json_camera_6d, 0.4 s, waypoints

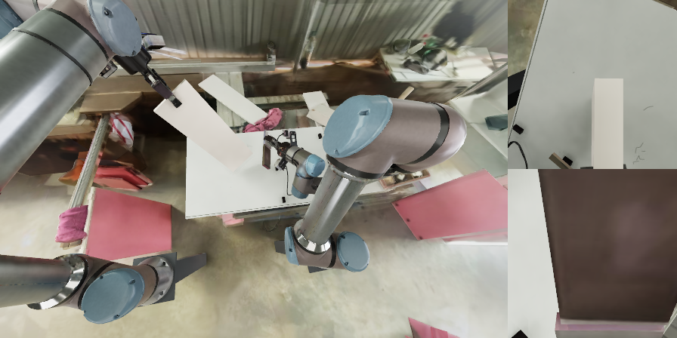R 80 -144 821, -50 -45 74, -63 -40 -67, 60. L -249 -215 508, 42 51 75, -48 -58 66, 16. Camera 781, 8 -42 -90
{"right": {"position": [0.080, -0.144, 0.821], "rotation": [-0.594, 0.800, 0.086, -0.630, -0.396, -0.668], "gripper": 0.060}, "left": {"position": [-0.249, -0.215, 0.508], "rotation": [-0.765, 0.643, -0.002, -0.485, -0.575, 0.659], "gripper": 0.016}}

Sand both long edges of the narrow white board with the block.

{"right": {"position": [0.158, -0.160, 0.857], "rotation": [-0.278, 0.920, 0.276, -0.917, -0.168, -0.363], "gripper": 0.021}, "left": {"position": [-0.285, -0.178, 0.587], "rotation": [-0.203, 0.866, -0.456, -0.680, 0.211, 0.702], "gripper": 0.001}}
